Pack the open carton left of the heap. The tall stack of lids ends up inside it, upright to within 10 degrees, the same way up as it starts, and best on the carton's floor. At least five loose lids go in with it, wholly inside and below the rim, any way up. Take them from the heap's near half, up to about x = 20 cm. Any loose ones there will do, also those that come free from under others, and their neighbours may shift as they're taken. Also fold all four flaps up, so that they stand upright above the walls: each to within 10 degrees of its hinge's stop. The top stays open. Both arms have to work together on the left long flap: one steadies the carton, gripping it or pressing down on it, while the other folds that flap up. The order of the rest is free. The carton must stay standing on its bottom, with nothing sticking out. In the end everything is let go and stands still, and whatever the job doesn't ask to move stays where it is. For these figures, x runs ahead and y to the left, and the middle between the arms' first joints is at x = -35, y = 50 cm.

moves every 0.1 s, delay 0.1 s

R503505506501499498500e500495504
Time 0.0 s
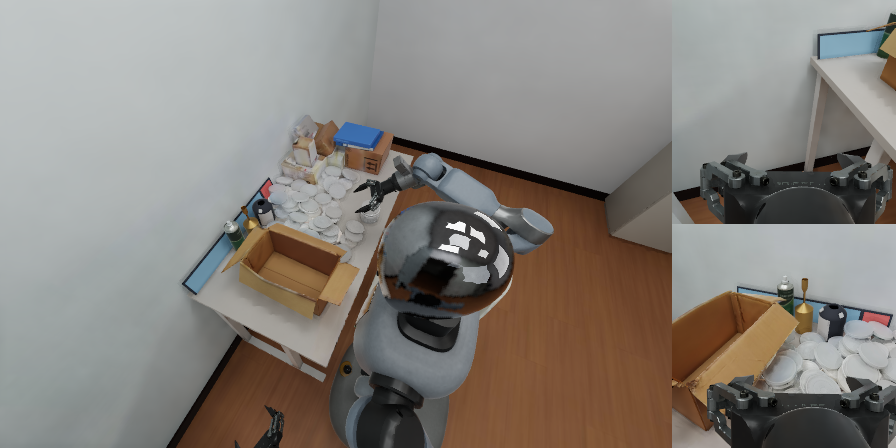C553 R513703424418558500502503600103e641673368 L436741254439557555565497576104e572708207

R512517521503497494500e499483515
R524533539504494488500e497469529
R537547551505492483500e491459540
R547556556505490479500e485457545
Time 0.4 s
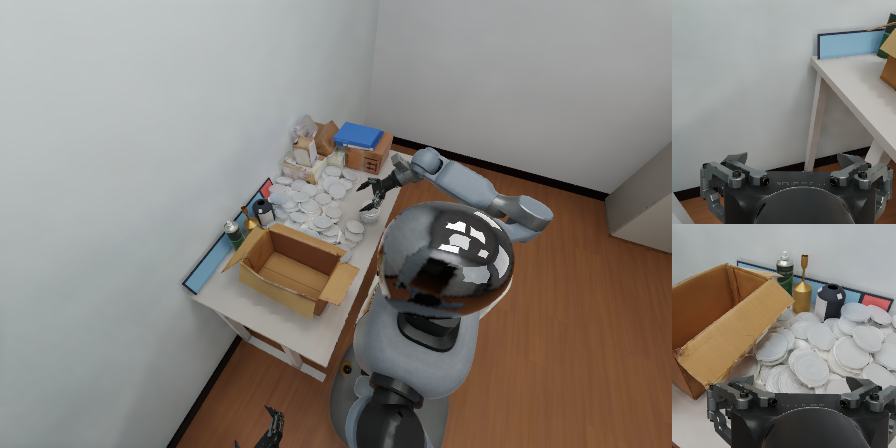C553 R519712434426567497494498600103e639665376 L436741254439557555565497576104e572708207

R554558553504488477500e479460546
R554553545502488478500e475468543
R548542534501490482500e477477533
R532526521500494488500e485487520
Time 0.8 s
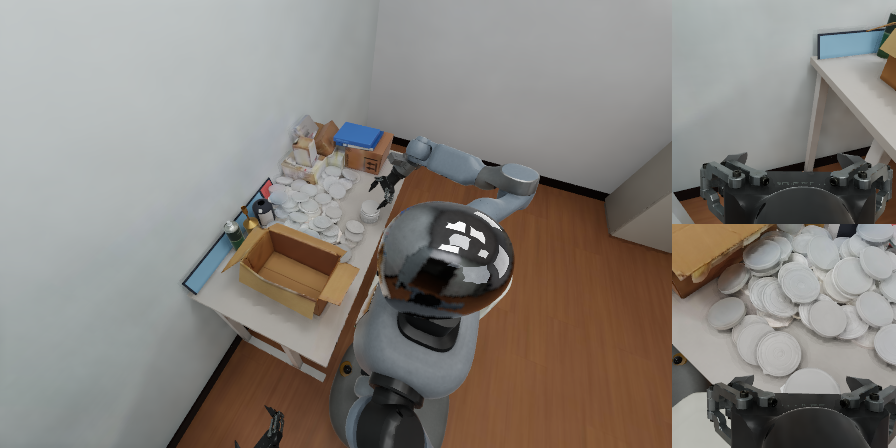C553 R539734452451586489474497597103e632651393 L436741254439557555565497576104e572708207

R515511509500499495500e494495508
R504502502
hold
hold
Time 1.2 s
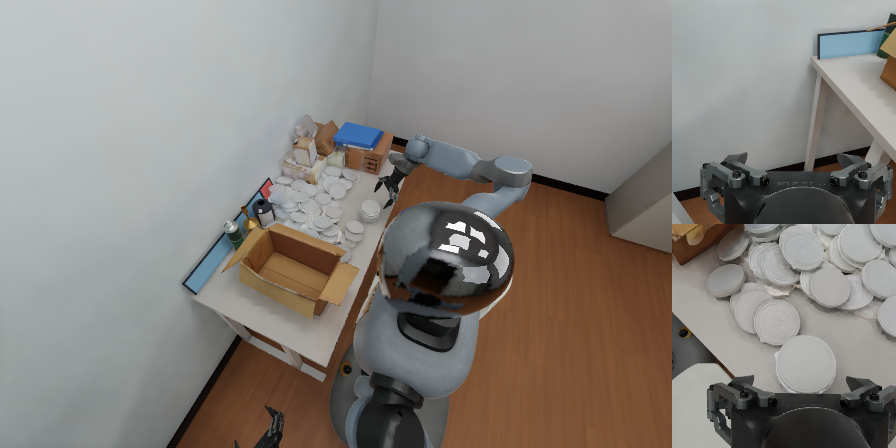C553 R545738456458590488471499596103e629648397 L436741254439557555565497576104e572708207

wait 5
R497505502
R495511504
R494514505
R495511505
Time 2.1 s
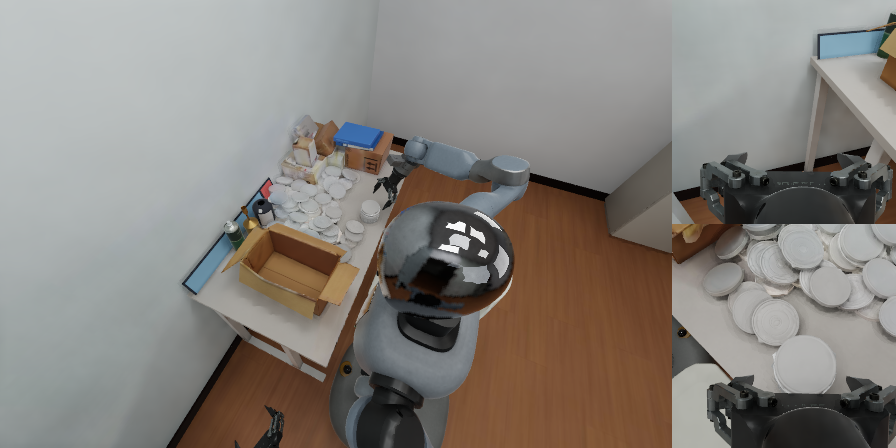C553 R544741457458590488471499596103e628648398 L436741254439557555565497576104e572708207

R495511503
R494512502
R494513501e495507506
R494511501e496507505
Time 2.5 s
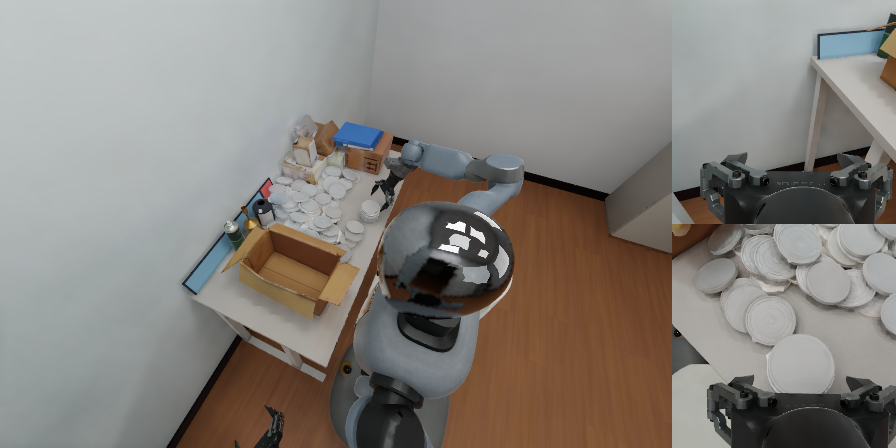C553 R542746457458590488471499596103e625649401 L436741254439557555565497576104e572708207

R494511500
R494512499
R494513498
R495510499
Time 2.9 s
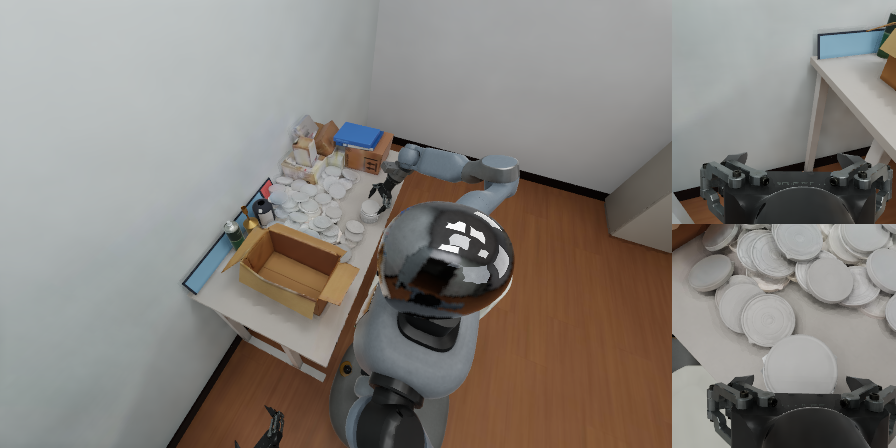C553 R540750457458590488471499596103e624650403 L436741254439557555565497576104e572708207

R495510499
R495511499
R496509499
R498504500500500500460
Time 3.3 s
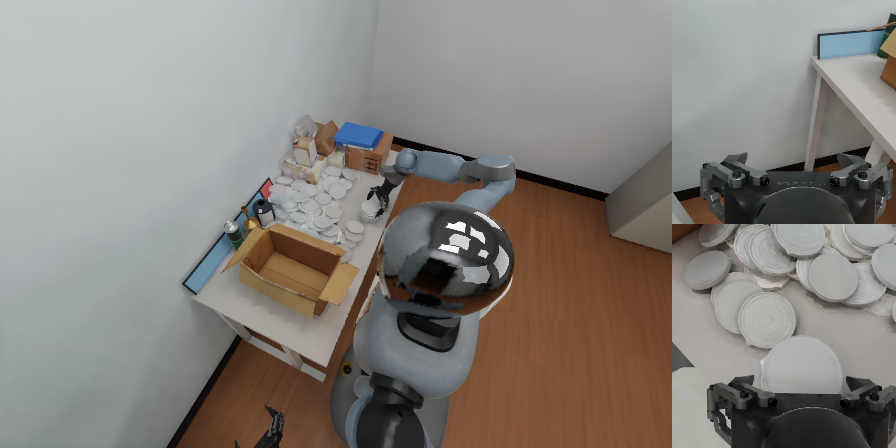C553 R538755456458590488471499596103e622650404 L436741254439557555565497576104e572708207

R499501501500500500460
R499500501500500500468
R499500501500500500478
R499500501500500500478
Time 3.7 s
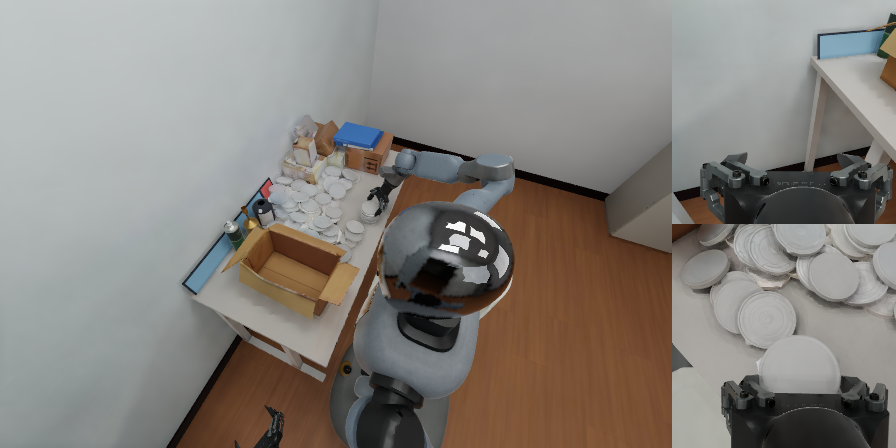C553 R538755456458590488471499596085e622651405 L436741254439557555565497576104e572708207

R499500501500500500478
R500494501
R500488500
R499484501
R499484500
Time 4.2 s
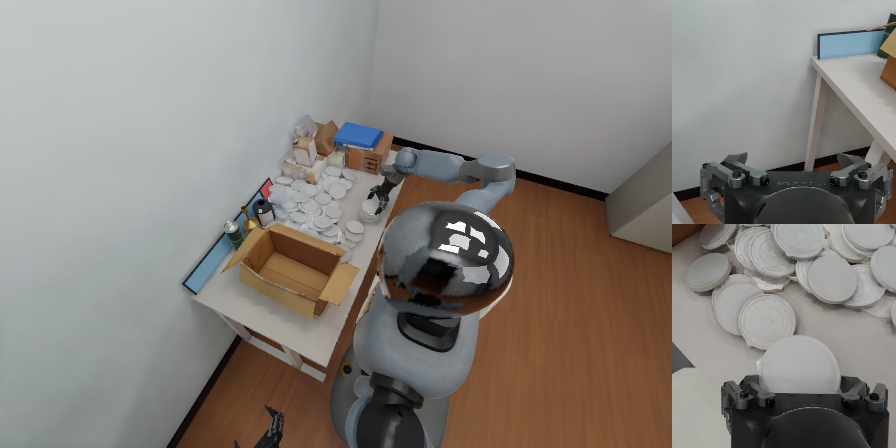C553 R538753456458590488471499596085e623651404 L436741254439557555565497576104e572708207

R499485501
R500485501
R500487500
R500493500
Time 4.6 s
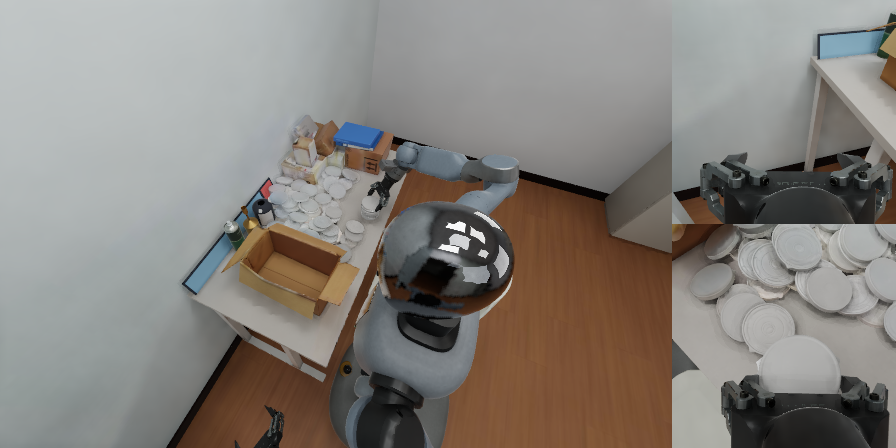C553 R537747457458590488471499596085e624651403 L436741254439557555565497576104e572708207

R500498500
hold
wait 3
R491499496499499501490e497501503
R465495486498495503490e489505511
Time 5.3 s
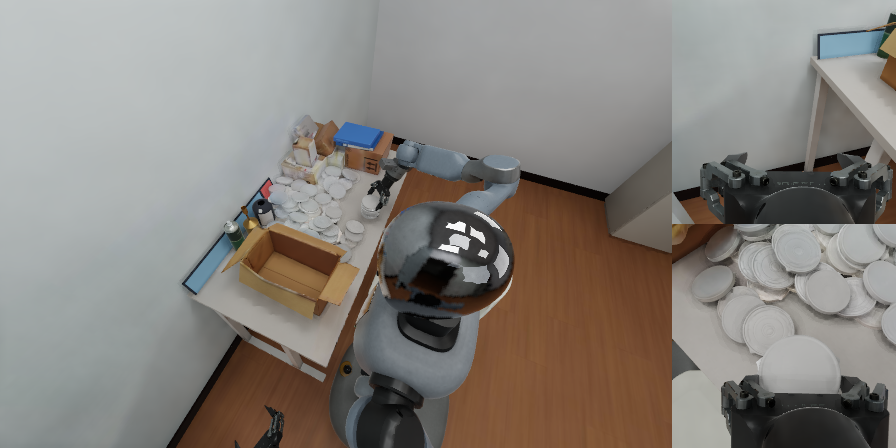C553 R537746456458590488471499596085e623651403 L436741254439557555565497576104e572708207

R430488471495490507490e477510522
R402476454493486510490e465511531
R391463440493483511490e456507535
R389449426494479511490e447498536
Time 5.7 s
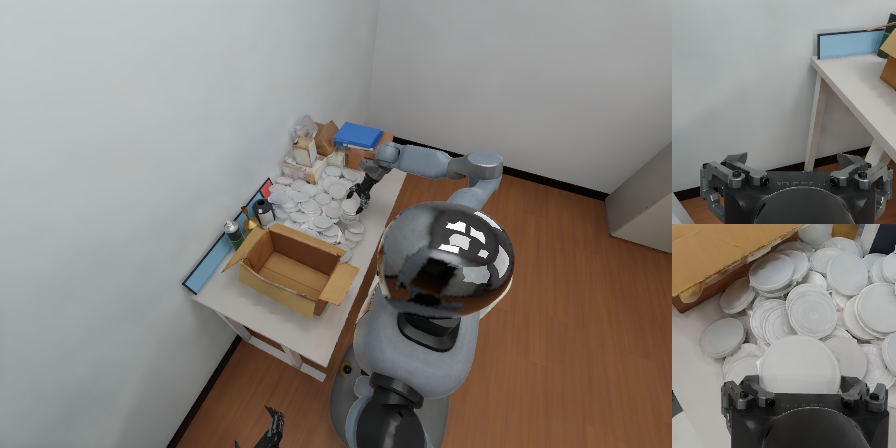C553 R507739443452584474458503590085e613653412 L436741254439557555565497576104e572708207

R399438416496477508490e440485535
R416432411499476505490e437472529
R438434410502477502490e439459520
R461436419506479499490e446444510
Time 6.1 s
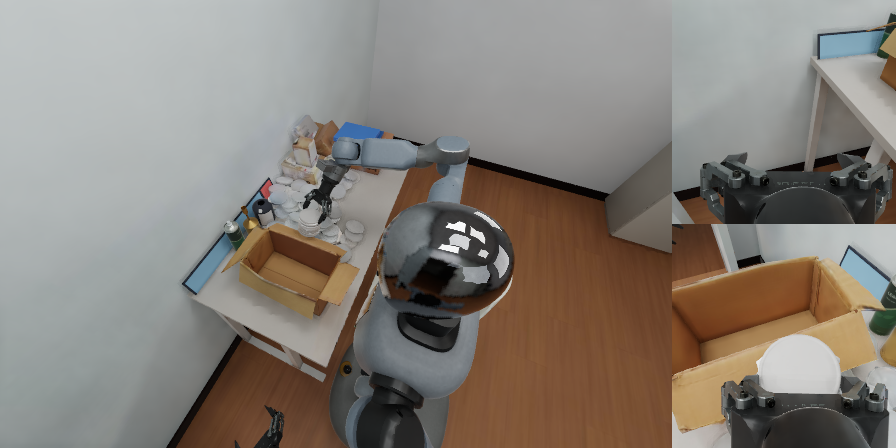C553 R469714408456577455431503572085e589646425 L436741254439557555565497576104e572708207

R479442431509482497490e455438499
R495455444510487495490e466438490
R504466458511491494490e477441484
R508475472510494495490e486450481
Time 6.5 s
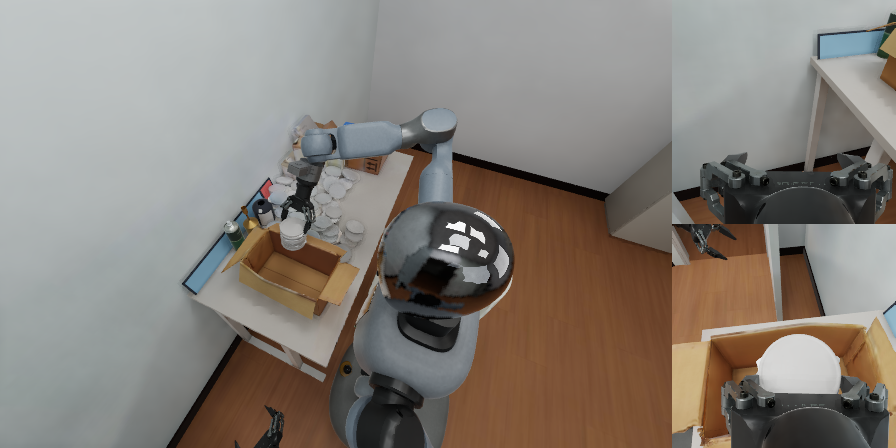C553 R461692381471585455417500555085e572623425 L436741254439557555565497576104e572708207

R509483483508497496490e493462483
R506491493505499497490e497478489
R502496498e499491495
hold
